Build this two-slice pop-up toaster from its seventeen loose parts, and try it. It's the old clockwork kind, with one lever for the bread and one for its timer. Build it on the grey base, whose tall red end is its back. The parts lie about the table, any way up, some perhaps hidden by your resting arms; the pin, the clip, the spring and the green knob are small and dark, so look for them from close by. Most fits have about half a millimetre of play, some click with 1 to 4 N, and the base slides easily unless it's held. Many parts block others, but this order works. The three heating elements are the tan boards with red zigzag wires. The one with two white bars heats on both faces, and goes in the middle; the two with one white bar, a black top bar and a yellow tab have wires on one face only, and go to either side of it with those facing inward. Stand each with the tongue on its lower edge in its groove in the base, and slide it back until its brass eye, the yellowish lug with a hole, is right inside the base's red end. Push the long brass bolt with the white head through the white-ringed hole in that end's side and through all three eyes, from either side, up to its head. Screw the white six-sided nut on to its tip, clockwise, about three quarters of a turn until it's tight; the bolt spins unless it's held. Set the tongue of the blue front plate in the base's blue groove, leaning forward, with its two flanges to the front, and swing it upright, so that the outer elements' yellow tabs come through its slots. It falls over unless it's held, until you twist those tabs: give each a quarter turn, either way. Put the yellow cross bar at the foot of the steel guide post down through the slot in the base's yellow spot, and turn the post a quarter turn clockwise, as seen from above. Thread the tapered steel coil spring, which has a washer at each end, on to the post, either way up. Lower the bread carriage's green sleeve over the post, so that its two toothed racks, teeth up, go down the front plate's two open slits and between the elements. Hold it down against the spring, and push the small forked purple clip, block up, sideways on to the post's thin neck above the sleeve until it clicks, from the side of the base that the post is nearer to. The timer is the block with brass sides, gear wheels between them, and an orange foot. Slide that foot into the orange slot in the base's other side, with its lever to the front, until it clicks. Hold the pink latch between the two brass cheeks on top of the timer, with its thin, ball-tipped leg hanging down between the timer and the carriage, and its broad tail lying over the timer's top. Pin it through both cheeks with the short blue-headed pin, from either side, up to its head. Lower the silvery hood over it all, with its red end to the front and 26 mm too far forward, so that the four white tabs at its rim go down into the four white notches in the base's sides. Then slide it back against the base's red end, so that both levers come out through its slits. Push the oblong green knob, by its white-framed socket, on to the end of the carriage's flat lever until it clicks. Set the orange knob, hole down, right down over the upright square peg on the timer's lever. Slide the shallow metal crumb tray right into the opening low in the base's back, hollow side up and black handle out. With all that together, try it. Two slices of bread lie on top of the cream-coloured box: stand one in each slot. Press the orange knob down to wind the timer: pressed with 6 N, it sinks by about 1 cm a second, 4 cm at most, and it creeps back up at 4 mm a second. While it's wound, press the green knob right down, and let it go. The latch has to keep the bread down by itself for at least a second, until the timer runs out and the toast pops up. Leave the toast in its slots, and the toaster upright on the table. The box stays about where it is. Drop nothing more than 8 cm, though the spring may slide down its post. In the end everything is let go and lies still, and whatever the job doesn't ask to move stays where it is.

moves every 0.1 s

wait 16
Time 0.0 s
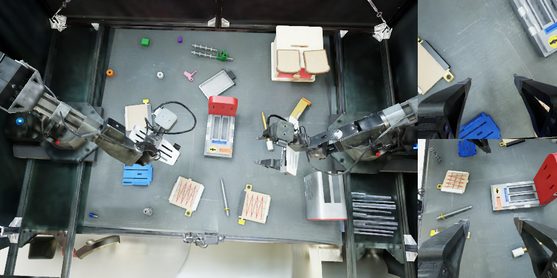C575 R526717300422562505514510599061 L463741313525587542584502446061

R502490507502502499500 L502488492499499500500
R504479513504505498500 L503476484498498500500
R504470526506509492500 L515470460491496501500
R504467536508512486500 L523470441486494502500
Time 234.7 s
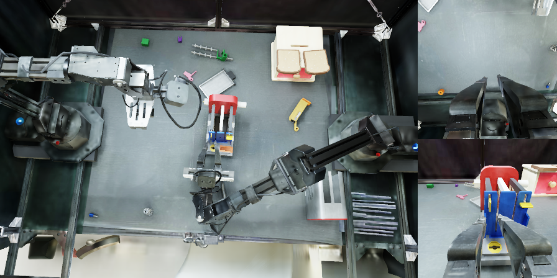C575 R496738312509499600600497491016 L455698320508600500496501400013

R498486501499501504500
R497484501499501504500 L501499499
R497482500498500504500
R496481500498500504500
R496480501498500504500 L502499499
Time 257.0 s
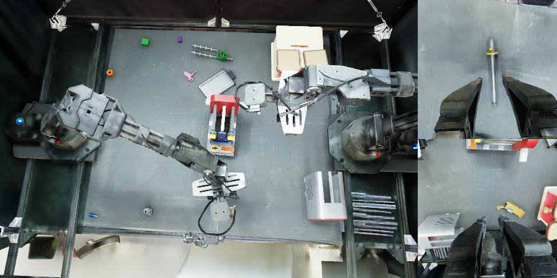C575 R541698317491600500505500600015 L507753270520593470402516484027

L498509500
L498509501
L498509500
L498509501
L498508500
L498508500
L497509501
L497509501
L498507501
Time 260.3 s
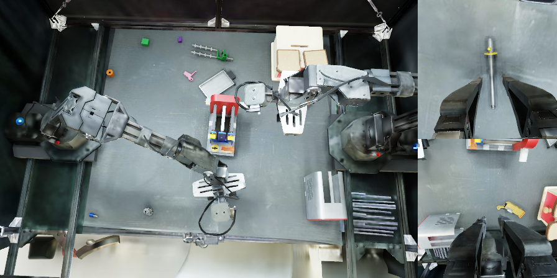C575 R541698317491600500505500600015 L506756270519594470402514484027

L500506498
L500506499
L500505498
L500505498
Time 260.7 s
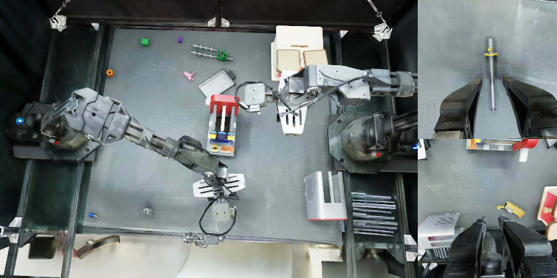C575 R541698317491600500505500600015 L507758270519594470402514484027

L500503498
hold
hold
hold
hold
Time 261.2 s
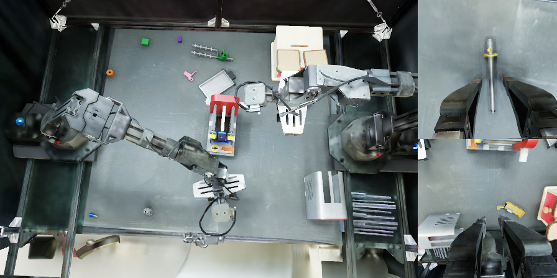C575 R541698317491600500505500600015 L507759270518594470402514484027

L500500499500500500473
L501499499500500500473
L501499500500500500486
L501500501500500500494
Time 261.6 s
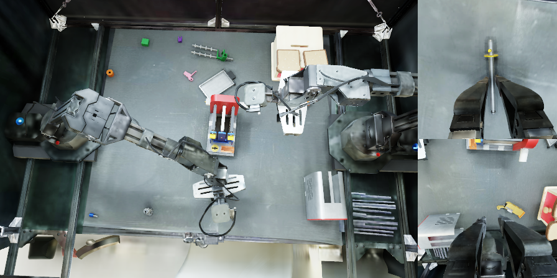C575 R541698317491600500505500600015 L507759269518594470402514484007

L501500501500500500494
L501500501500500500494
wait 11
R490490494500493503500 L501484500502503498494
R481480489501485505500 L500469500504506496494
R469467477502474508500 L500445502510517487494
R462458467502465510500 L501423502515527479494
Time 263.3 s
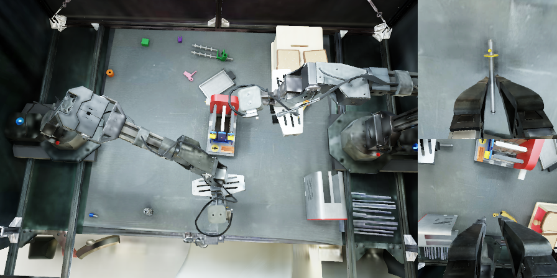C575 R533690313484599499484498599015 L507750271521594475402522498007

R459451457503459512500 L498415502521534474494
R459449454504457513500 L494420504524536473494
R463450449505456515523 L492424505527537473494
R467453446506456515523 L491426504528537472494
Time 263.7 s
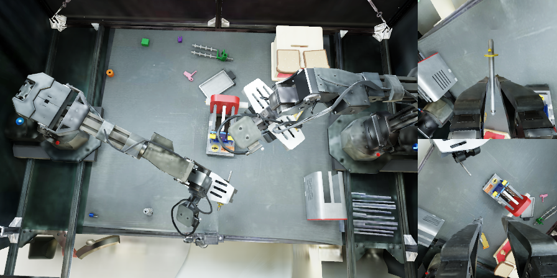C575 R519674301471596494442488580025 L506727272540591486419542542007

R472462447506460514512 L489429503528536473494
R477471449505463513500 L488431502528535473494
R481485455504470510500 L487439501527531476494
R483493460504475509500 L486445500525527478494
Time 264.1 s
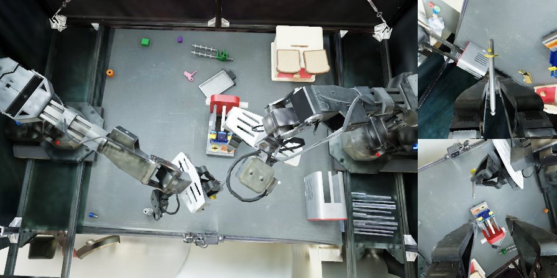C575 R509663283461591484414470542038 L502701272565576493465538586007

R486506470503483505500 L487456500522522482494
R489513477502490503500 L488462499519519484494
R494510487500495501500 L490473499515514488494
R499507493 L492479500511511491494
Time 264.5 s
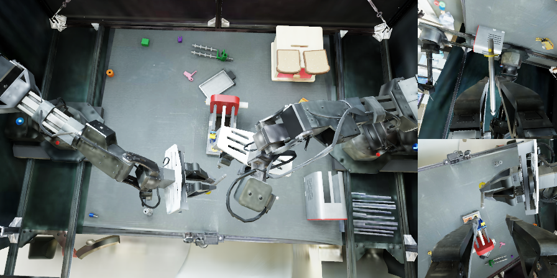C575 R505665277459589481411466531038 L499689272576565492490523597007

R502504495 L495489499507507495494
R502504496 L497494500503503497494
R502503496 L497498500
R502503496 L497499500
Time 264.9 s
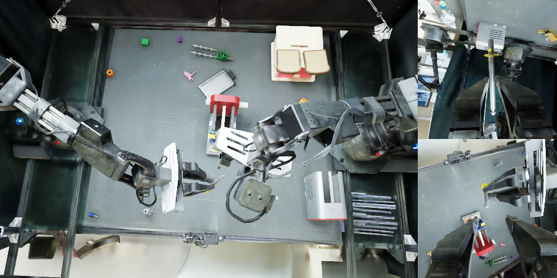C575 R504666277459589481411466531038 L498687272577563492494519598007

R502503496 L498500500
R503503496
R502503496 L498499499
R502503496
R502503496 L498500501
R502503496
R502503496
R502502496
R502502498
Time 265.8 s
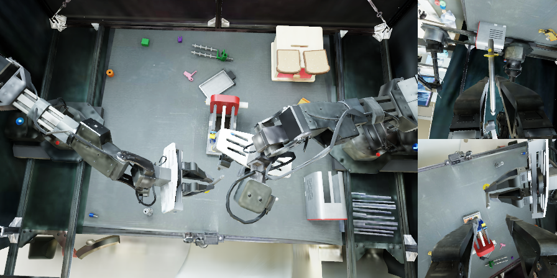C575 R505666277460589481411466530038 L498687272578563492495519598007

R502501498
R501500498
hold
hold
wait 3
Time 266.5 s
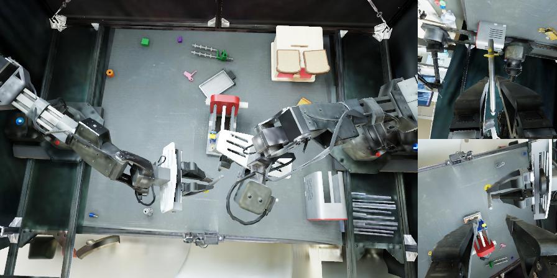C575 R505667276460590481411467530038 L497687272578562492495519598007

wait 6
R499500500
R498502500501500500500
R497506499
R496508498
R497507499
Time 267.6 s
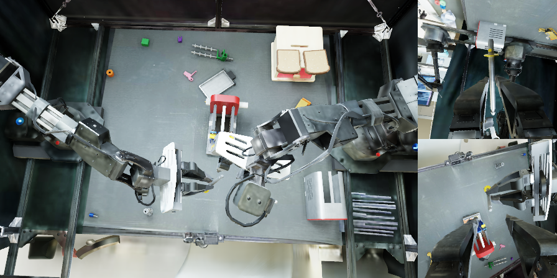C575 R504667276459589481411466530038 L497687272578562492495519598007

R497509500
R497511500
R497510500
R497510500
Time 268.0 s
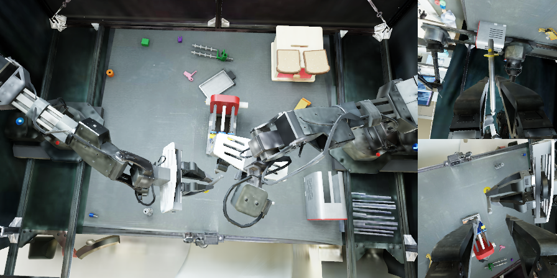C575 R503669275459589481411466530038 L497687272578562492495519598007

R497511499
R498510500
R499508500
R499506500
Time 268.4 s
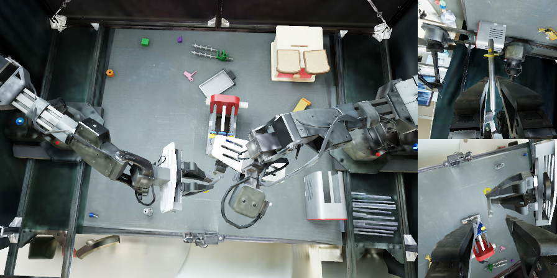C575 R502670275459589481411466530038 L497687272578562492495519598007

R499505501
R500504501
R500503501
R500503501
R500504501
R500504501
R500505501
R500503501
R500504501
R500504501
R500504501
R500503501
R500503501
R500503501
R500503501
R500503501
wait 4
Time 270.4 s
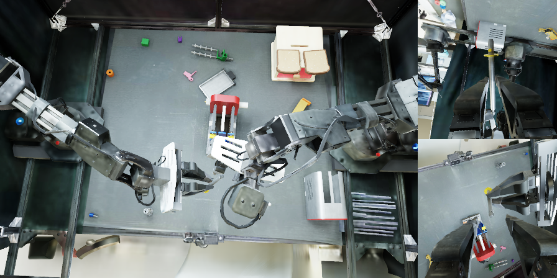C575 R502671275460590481411466530038 L497687272578562492495519598007

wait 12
R499501500
R498503500
R497505500
R496509499
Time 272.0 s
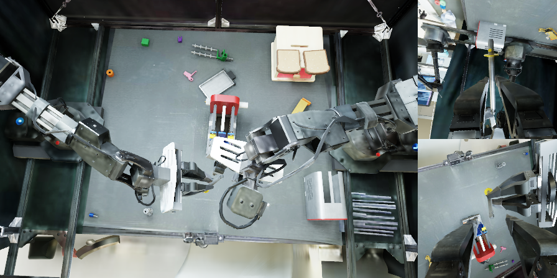C575 R502673275460590481411466530038 L497687272578562492495519598007

R496509498
R496510497
R497506498
R497507498
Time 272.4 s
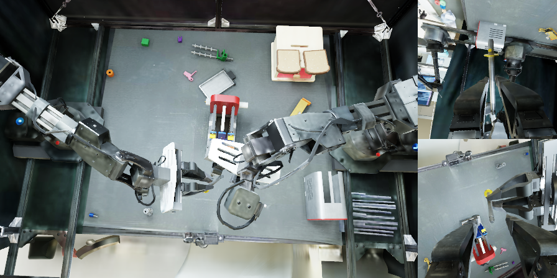C575 R501675275460590481411466530038 L497687272578562492495519598007

R496509498
R496508498
R497507498
R498506498
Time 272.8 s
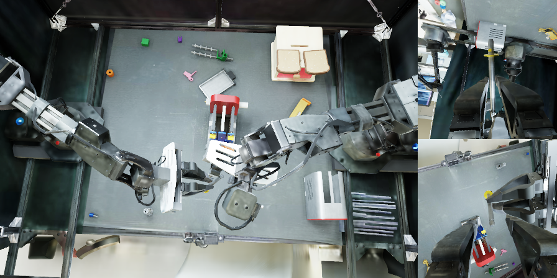C575 R500677274460590481411466530038 L497687272578562492495519598007

R498505499
R498503499
R499503499
R499502499
R499502499
R499502499
R499502499
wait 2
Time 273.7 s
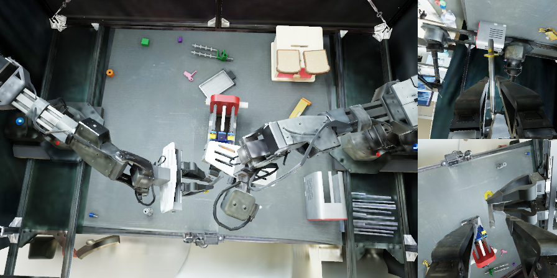C575 R500678274460590482411466530038 L497687272578562492495519598007

hold
hold
hold
R500499499500499501462
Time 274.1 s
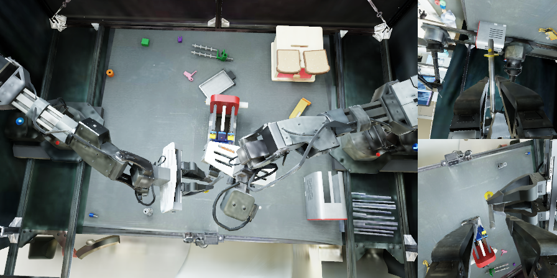C575 R500678274460590482411467530031 L497687272578562492495519598007

R500499499500499501462
R500499500500500501477
R501499501500500501493
R501499500500500501493
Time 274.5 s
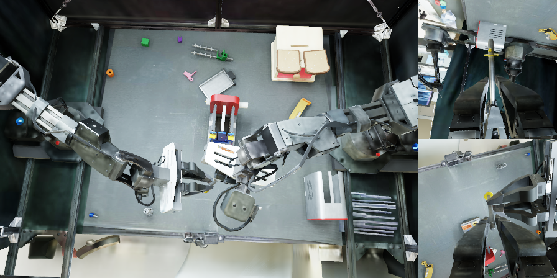C575 R499678274460590481411466529007 L497687272578562492495519598007

R501499500500500500493
hold
R501499501
R501499501
R501499501
R501499502
R501499502
R501499501
R501499501
R501499501
R501499501
R501499501
R501499501
hold
hold
R501498501
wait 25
L501498500500500500516
L502497498500500499516
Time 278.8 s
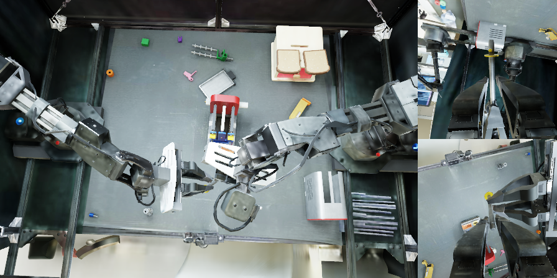C575 R500678274460590482410466529008 L497687272578562492495519598015

L496495499501500500512
L490494501
L487491500
L485489500
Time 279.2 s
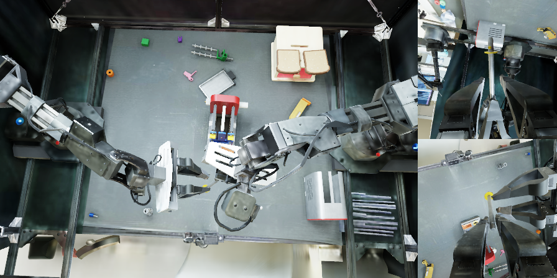C575 R500678274460590482410466529008 L495685272578562492495519598021

L485490500
L485491501
R497510508501503498493 L480484503
R494519517502505495493 L476477507501500500500
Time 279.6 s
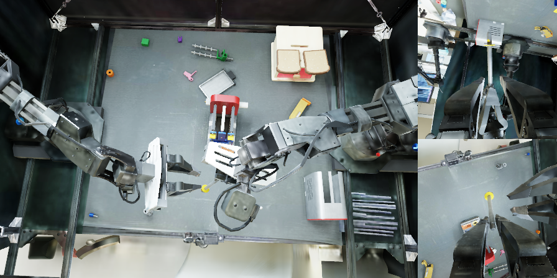C575 R500678274460590482411466529008 L490680273578562492494519598021

R492535531504510489493 L463474519502497500500
R490549542505514484493 L453475530504494500500
R491559548506515480493 L453500543507488499500
R493563551506516479493 L459527551510484498500
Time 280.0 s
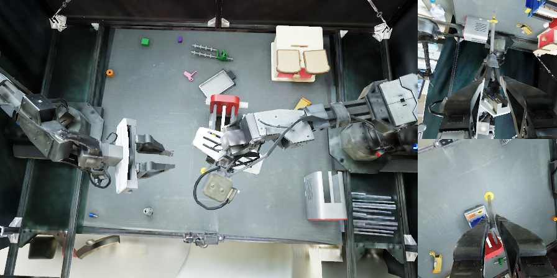C575 R497690287472596491411478540008 L474673286579561503484516597021

R497563549505515480493 L470551551513484496500
R500561548504514481493 L478562547514486493500
R504558541503512484493 L490569540515490490500
R506554536503510485493 L498570534515494488500
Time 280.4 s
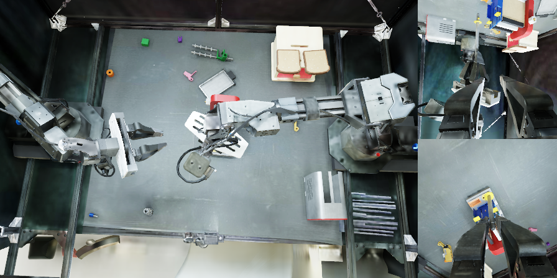C575 R496706301487599497415491552008 L468691301582553523467509594021

R506549527503508488493 L510568523514499490500
R507544522502506490493 L519567514513502492500
R506537516501504493493 L524564508510503497500
R506531513501503494493 L525561503507505501500
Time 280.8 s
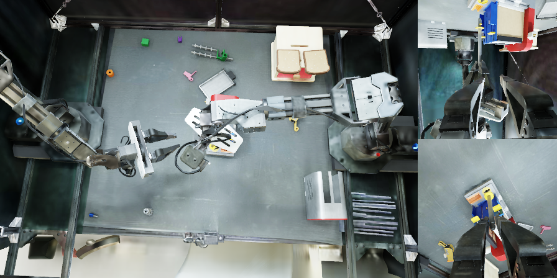C575 R498719308496600499418498557008 L475715305588539529467505594021

R505522508501502495493 L522552500505505503500
R505515506501501496493 L518546501503504504500
R505511505501501497493 L512536502502502504500
R505510504500501497493 L509529502502501504500
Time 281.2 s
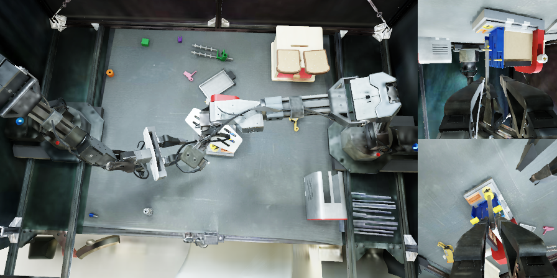C575 R498722309497600500418498558008 L481729305587542526470503595021

R505510504500501497493 L506516502502501502500
R504509504500501497493 L503508502
R504508505501501497493 L501504503
R504508505501501497493 L500504502
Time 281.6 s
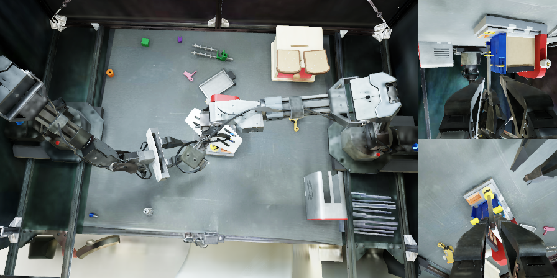C575 R498722309497600499418498558008 L482731304587542525472502596021

R504508504500501497493 L500504503
R504508504500501497493 L500504503
R504508504500501497493 L500504503
R504508504500501497493 L500503503
R504508505501501497493 L500503503
R504508504501501497493 L500503503
R504508505501501497493 L500503503
R504508504500501497493 L500503503
R504508504500501497493 L500503503
R504508503500501497493 L500501502
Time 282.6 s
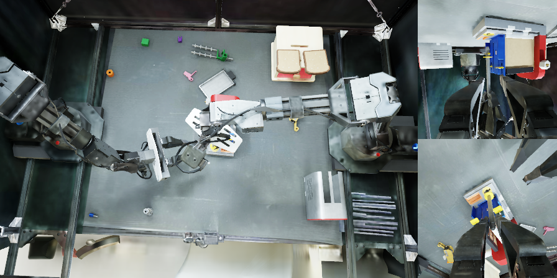C575 R498722309497600499418498558008 L482732305587542526471501596021

R504508504500501497493
R504508504500501497493
R504509504501498497493
R504510505501496497493
R504511505501494497493
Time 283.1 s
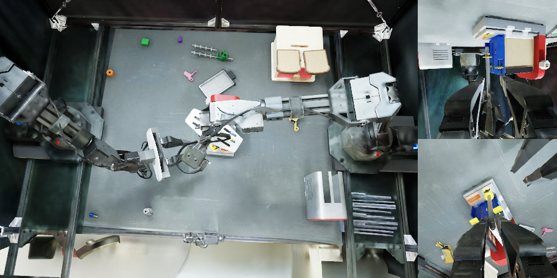C575 R498722309497600499417498555008 L482732305587542526471501596021

R504513505501493497493
R504514505501496497493
R504515504501498497493
R504515504501500497493
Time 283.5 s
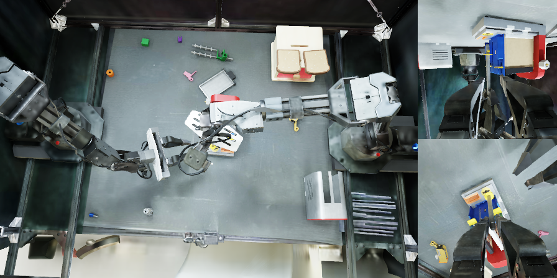C575 R498724309497600500414497551008 L482732305587542526471501596021

R505515504501500497493
R505513504500500497493
R505511503500500496493
R504509503500500497493
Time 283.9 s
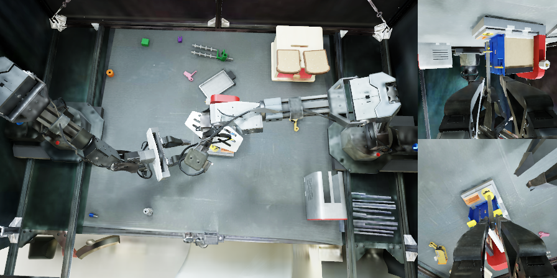C575 R498725309497600500414498551008 L482732305587542526471501596021

R504509504501501497493
R504508504501501497493
R504508504501500497493
R504509503500500497493
R504509503500500497493
R504509503500500497493
R504508504500501497493
R504508504500501497493
R504508504501501497493
R504508503501500497493
R504508504501500497493
R504509503500500497493
R505510504500501497493
R506511504500501497493
R507512505500501497493
R507512505500501497493
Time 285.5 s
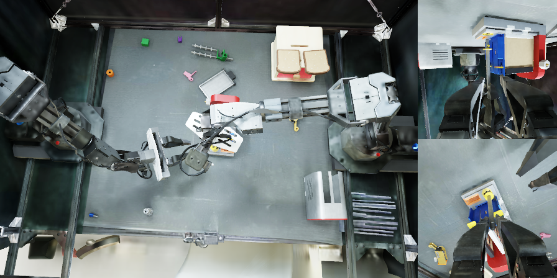C575 R498726309497600500414498550008 L482732305587542526471501596021

R507512507501501497493
R506510506
R506509505
R505507505
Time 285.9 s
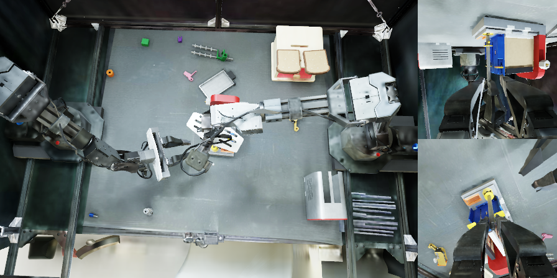C575 R499728309498600500414498551008 L482732305587542526471501596021

R505506505
R505506505
R505505505
R505506505
R505505505
R505505505
R503504504
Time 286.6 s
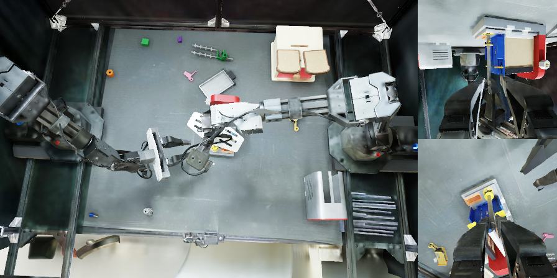C575 R499728310498600500414498551008 L482732305587542526471501596021

R503503503
R503503503
R503503503
R503503503
R503503503
R502503502
R502502501
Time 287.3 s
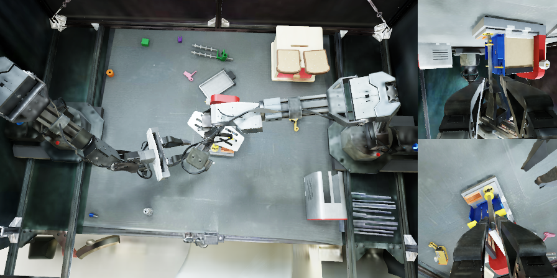C575 R500729311499600501414499551008 L482732305587542526471501596021

R501502500
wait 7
R500499500
R499498499
R498497499
R496495498
R495493497
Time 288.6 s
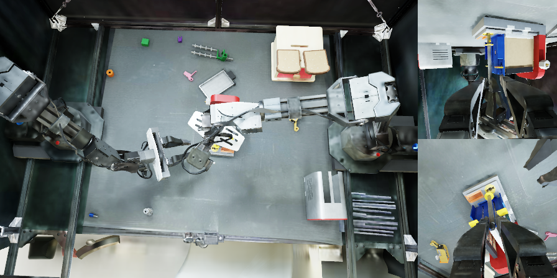C575 R500729311501600501414500551008 L482732305587542526471501596021

R495493497
R495494496
R496496496
R496497497
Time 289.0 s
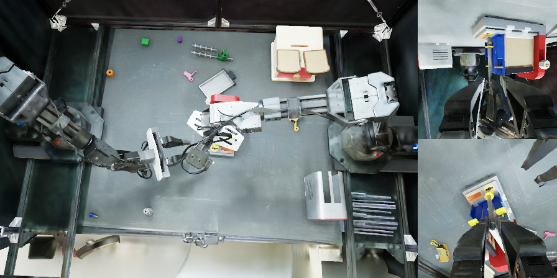C575 R500728311501600501414500551008 L482732305587542526471501596021

R497498497
R497498497
R497498497
R497498497
R497498497
R497498497
R498498497
R499499497
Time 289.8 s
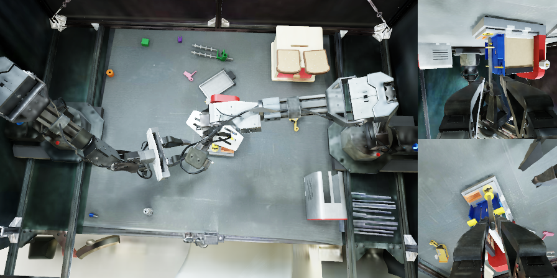C575 R499727310500600501414500551008 L482732305587542526471501596021

R499500498
hold
R500499497
R500499498
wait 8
R499501500
R499502500
R499503500
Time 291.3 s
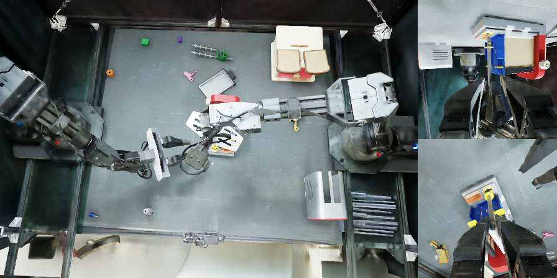C575 R499727310500600501414500551008 L482732305587542526471501596021

R499505500
R500505500
R500504500
R501504500
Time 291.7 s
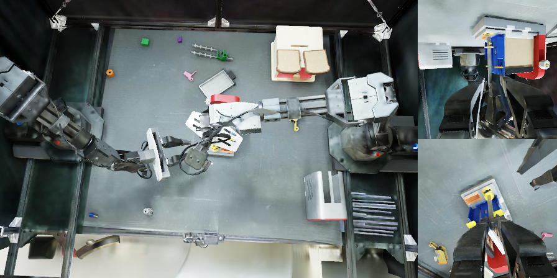C575 R498727310499600501414499551008 L482732305587542526471501596021

R502505500
R501504500
R501504500
R501504500
R501505500
R501505500
R501505500
R501505500
R502505500
R501503500
R501502500
R501502500
R502503500
R501502500
R501502500
R502502500
R501502500
R501502500
R502502500
R501502500
R501502500
R502502500
R502503500
R502503500
R502503500
R502503500
R502503500
R502503500
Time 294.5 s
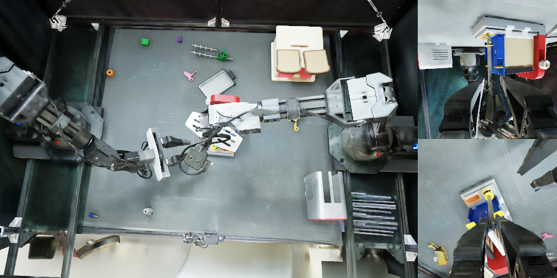C575 R498728310499600501414499551008 L482732305587542526471501596021

R503503500
R503503500
hold
hold
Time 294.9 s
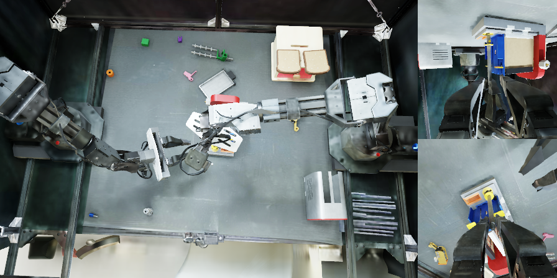C575 R499728310499600501414499551008 L482732305587542526471501596021

hold
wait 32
R500502499
R500503500
R500505500
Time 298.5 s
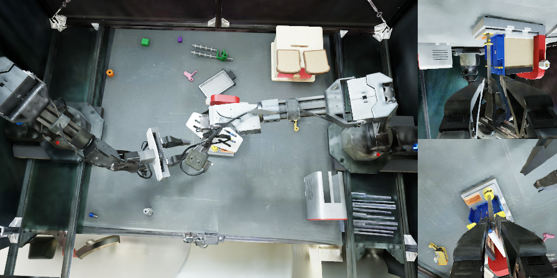C575 R499729310500600501414499551008 L482732305587542526471501596021

R501507500
R501508500
R501508501
R501508501
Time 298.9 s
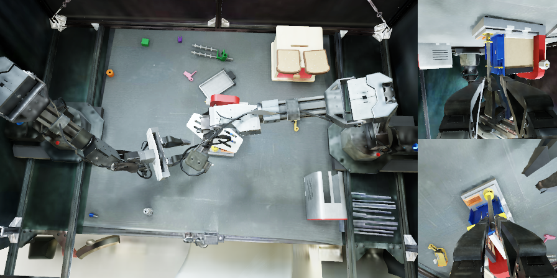C575 R499730310499600500414499551008 L482732305587542526471501596021

R500508501
R501510500
R500510501
R500510501
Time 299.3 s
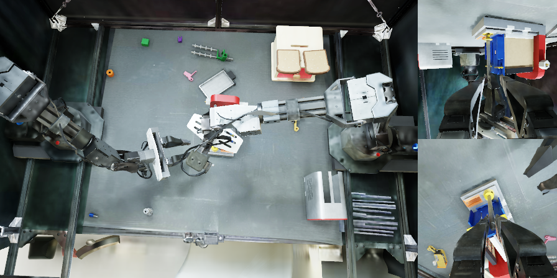C575 R499731310499600500414499551008 L482732305587542526471501596021

R500511501
R500510500
R500509500
R500509500
